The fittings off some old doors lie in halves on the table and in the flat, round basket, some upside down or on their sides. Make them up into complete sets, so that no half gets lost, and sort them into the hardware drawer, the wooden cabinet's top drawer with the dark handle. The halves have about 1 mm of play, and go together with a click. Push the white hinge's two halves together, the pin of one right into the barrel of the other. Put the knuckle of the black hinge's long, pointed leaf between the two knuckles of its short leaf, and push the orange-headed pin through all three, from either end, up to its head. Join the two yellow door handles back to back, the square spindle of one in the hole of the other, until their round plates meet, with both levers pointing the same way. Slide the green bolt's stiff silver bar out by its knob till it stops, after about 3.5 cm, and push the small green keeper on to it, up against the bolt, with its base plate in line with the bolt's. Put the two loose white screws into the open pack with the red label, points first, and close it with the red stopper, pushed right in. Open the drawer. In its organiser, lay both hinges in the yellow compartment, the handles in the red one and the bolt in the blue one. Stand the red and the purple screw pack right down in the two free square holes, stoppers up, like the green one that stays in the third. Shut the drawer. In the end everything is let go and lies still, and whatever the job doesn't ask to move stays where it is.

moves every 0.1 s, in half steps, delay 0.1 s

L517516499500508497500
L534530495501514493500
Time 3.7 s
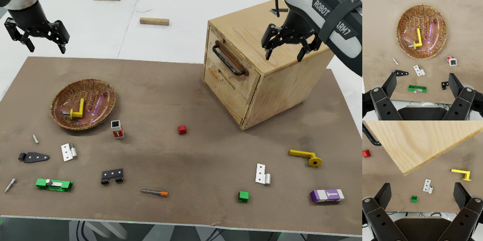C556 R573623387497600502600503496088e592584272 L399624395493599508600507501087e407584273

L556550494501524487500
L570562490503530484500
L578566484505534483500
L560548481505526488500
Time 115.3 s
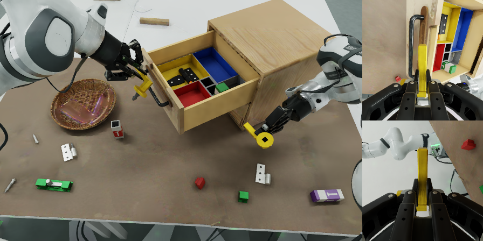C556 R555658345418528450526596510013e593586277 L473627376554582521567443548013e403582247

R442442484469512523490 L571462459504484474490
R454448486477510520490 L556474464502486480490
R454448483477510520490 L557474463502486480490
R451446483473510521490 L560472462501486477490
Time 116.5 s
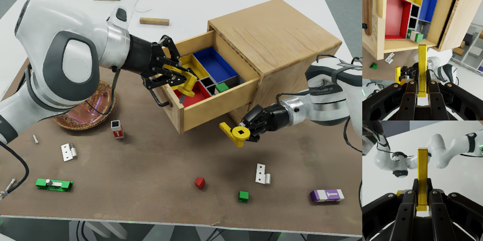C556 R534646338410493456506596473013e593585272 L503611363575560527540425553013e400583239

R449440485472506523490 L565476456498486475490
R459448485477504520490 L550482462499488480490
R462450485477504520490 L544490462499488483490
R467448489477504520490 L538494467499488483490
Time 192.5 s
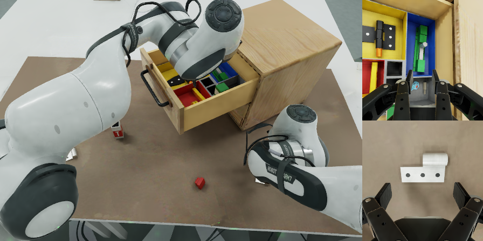C556 R573708339500600501474501403087e585582237 L528635405513583555578458546036e434594285

L383428460490494499500
L390450458490494499500
L400466459490496499500
L426484466494498500500
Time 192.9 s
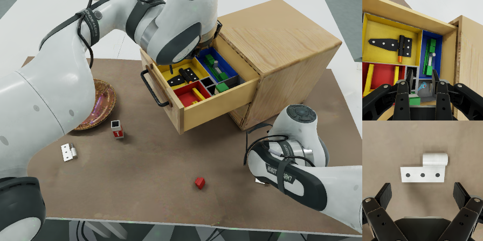C556 R573708339500600501474501403087e585582237 L511624401512585552574457552036e426588277

L426492466493498499506
L421498465493496499506
L413500463491496498506
L426498469493498499500
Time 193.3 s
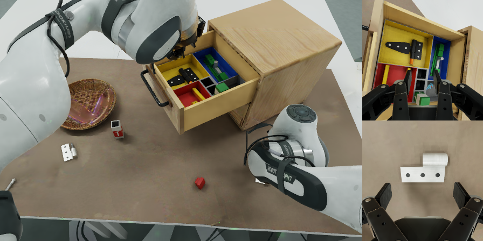C556 R573708339500600501474501403087e585582237 L500622398511586550570458557042e421585270

L423504466493496499506
L421510462493494499506
L414516461491494498505
L430512467493496499500
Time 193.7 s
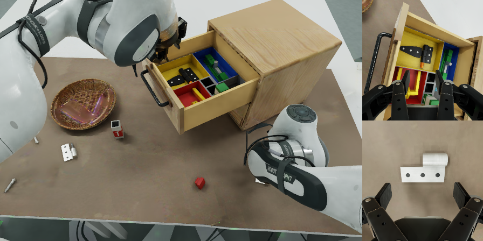C556 R573708339500600501474501403087e585582237 L488623394510587547566458563048e416583263

L429516466494496498505
L426520466493494496505
L418526462493492496505
L435520471494496498500
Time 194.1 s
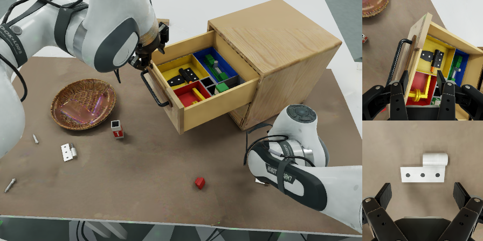C556 R573708339500600501474501403087e585582237 L477626390509589544560460569052e412582257

L435522471496496496505
L433526470494494495505
L426530469494492495505
L441524477496494496500
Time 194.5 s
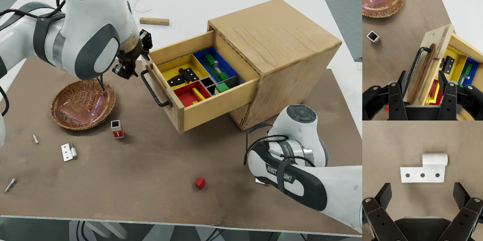C556 R573708339500600501474501403087e585582237 L465631386508591541554462575057e409582251

L441524477496494496505
L439528475496492496505
L432534474494490495505
L443526479497492495500
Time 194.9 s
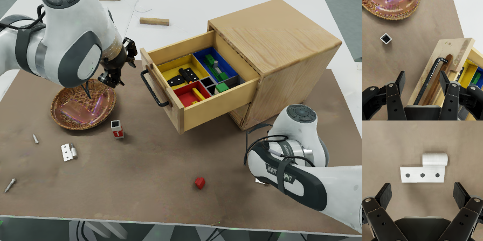C556 R573708339500600501474501403087e585582237 L455636382507593537548464580062e406582246

L443528479497490495505
L442532478497490495505
L435538477497486495505
L449528485498488496500
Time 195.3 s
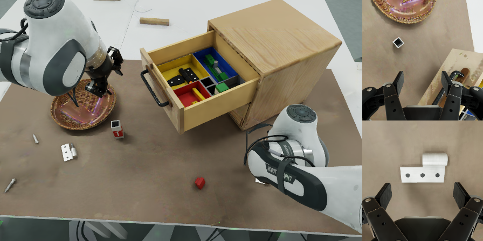C556 R573708339500600501474501403087e585582237 L444642378507594533541467585067e404582242

L448530486498486496500
L447532485497484495500
L440540484495482493500
L451530489498486493500
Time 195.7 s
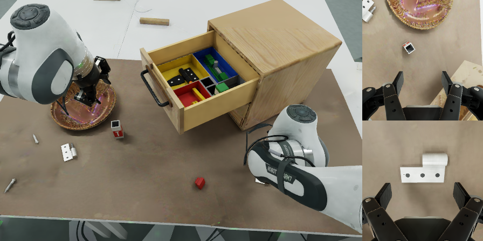C556 R573708339500600501474501403087e585582237 L435649375506596529533471590067e403583239

L451532489500486494509
L448534489498484496509
L441540485497480495509
L451530492498484496500
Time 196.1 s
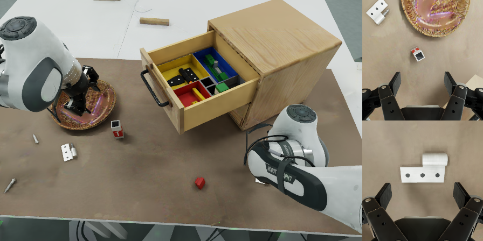C556 R573708339500600501474501403087e585582237 L426656372505597525524474594076e402583237

L451532492498482496505
L448536492498482496505
L441542491497478497505
L453532496500484497500
